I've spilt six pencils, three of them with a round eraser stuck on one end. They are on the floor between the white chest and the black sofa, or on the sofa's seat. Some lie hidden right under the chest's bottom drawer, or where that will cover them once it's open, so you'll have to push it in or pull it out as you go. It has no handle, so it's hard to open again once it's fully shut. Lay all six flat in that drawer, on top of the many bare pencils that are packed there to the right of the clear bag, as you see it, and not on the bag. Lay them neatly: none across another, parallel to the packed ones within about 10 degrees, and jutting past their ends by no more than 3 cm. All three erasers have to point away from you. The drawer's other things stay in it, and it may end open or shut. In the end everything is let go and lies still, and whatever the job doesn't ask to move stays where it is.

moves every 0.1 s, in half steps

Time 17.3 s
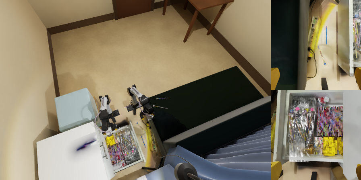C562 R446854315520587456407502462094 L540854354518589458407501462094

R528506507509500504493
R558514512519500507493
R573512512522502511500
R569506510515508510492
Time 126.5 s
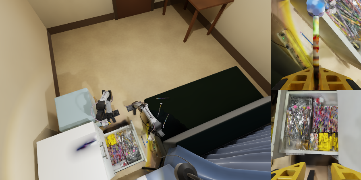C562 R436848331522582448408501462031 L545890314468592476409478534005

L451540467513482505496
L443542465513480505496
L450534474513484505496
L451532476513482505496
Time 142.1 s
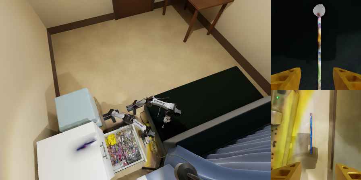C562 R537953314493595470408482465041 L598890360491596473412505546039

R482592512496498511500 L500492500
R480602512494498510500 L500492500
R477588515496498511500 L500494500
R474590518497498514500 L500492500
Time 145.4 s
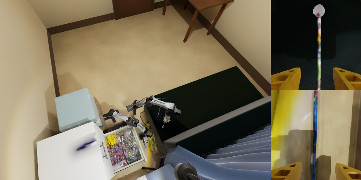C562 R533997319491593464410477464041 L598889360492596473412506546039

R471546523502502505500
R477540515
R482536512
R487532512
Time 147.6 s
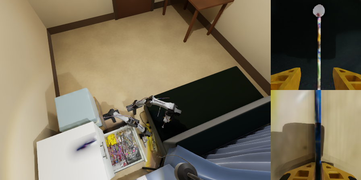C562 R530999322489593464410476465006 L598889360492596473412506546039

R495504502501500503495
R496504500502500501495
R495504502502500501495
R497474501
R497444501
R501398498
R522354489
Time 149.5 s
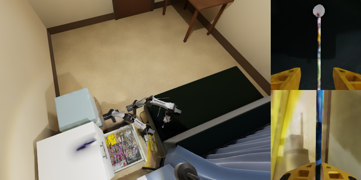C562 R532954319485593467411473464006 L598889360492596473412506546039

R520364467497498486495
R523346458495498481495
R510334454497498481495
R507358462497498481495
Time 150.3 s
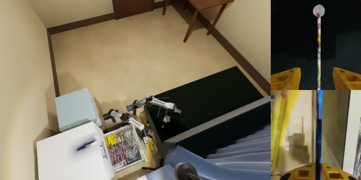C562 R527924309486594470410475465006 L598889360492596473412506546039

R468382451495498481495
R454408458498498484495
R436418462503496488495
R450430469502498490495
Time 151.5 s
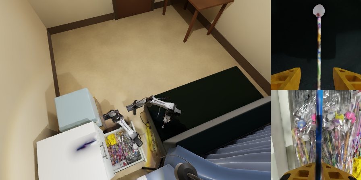C562 R501916293490596474407482469006 L598889360492596473412506546039

R438470484497496490495
R435472485498496488495
R426478486498496488495
R439474486497496490495
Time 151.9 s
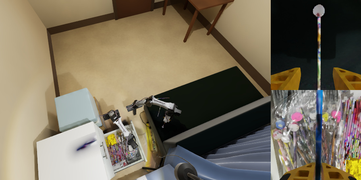C562 R490919290492597475406484470006 L598889360492596473412506546039

R440478489497496490495
R437484490496494490495
R428490491496494488495
R440482493497496490495
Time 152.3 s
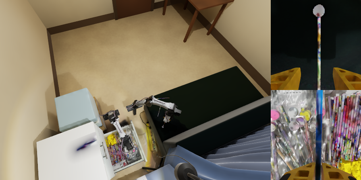C562 R480923287493597476405486471006 L598889360492596473412506546039

R442486494497494490495
R444494491494494489495
R434502493494492489495
R446492496495494491495
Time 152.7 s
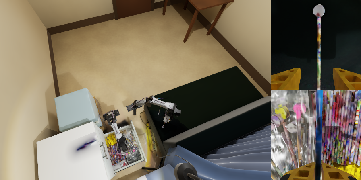C562 R470928285495597475405488472006 L598889360492596473412506546039

R448496496496494490495
R450502491494492489495
R441514492494492489495
R454502497495494491495
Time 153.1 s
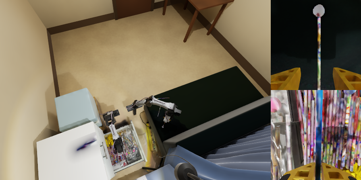C562 R460934283497597474405490472006 L598889360492596473412506546039

R460512499497492492495
R461526495496492490495
R458540498497492490495
R461540506503494493495
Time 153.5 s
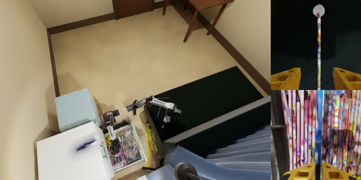C562 R452939280500596470404491472006 L598889360492596473412506546039

R473544513504492495495
R487538510502492494495
R487534510502494494495
R487530512502496494495
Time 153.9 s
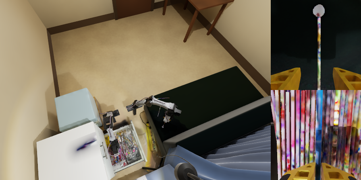C562 R450946280501596471405492471006 L598889360492596473412506546039

R487524510502496494495
R490518509502496494495
R493514508502496494495
R493512508500496494495
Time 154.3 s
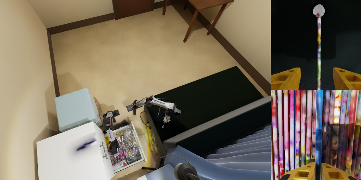C562 R449950280502596471405493471006 L598889360492596473412506546039

R493514508500496496495
R492514510
R493510512
R493502512
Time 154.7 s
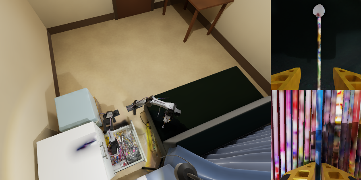C562 R448953280502596471405493470006 L598889360492596473412506546039

R494496509
R495496507
R495496507
R495496507
R496494505
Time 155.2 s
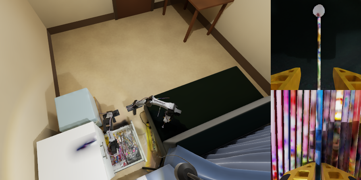C562 R447953281503596472405494470006 L598889360492596473412506546039

R499492502
R500490500
R502490501
R502490501
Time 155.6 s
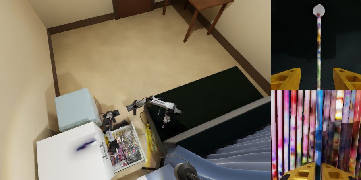C562 R447953281504596472405495469006 L598889360492596473412506546039

R501492498
R501492496
R500492496
R500492496
R500492496
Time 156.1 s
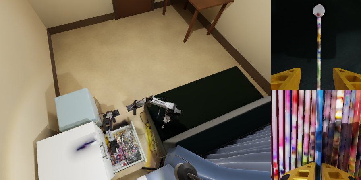C562 R447953282504596472405495469006 L598889360492596473412506546039

R501494496
hold
hold
hold
L502518505
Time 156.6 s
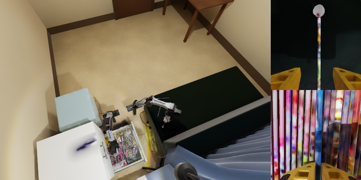C562 R447953282504596472405495469006 L598890360491596473412505546039

L504538510
L504550512
L505548515
L505526515
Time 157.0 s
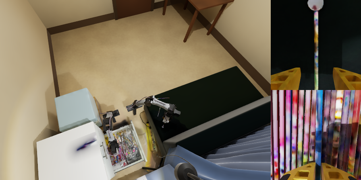C562 R447953282504596472405495469006 L597898361490596473411503546039

L504520510
L506518507
L506518507
L503516508
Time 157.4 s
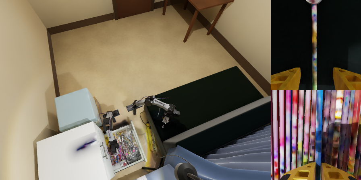C562 R447953282504596472405495469006 L597903362490596474411503546039

L506514507
L506512507
L506510507
L506510507
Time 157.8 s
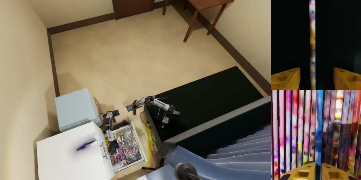C562 R447953282504596472405495469006 L597906362489596474411503546039

L506508507
L506502507
L506502507
L507502505
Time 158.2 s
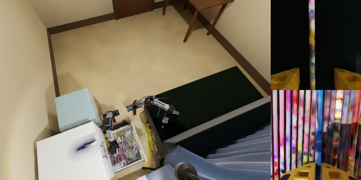C562 R448952281504596472405495469006 L597907362490596473411504546039

L507502505
L507502505
L506502507
L504502506
L503502503
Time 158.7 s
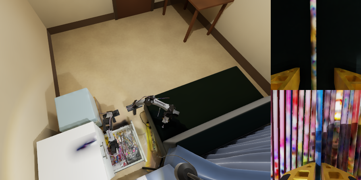C562 R448952281504596471405495469006 L598907362491596472412505546039

hold
hold
hold
L501502503500500500461
L501502503500500500461
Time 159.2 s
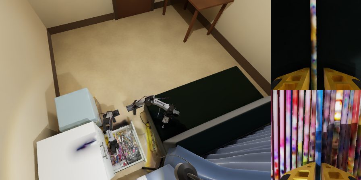C562 R448952281504596471405495469006 L598907363491596472412505547010

L500502500500500500486
hold
hold
hold
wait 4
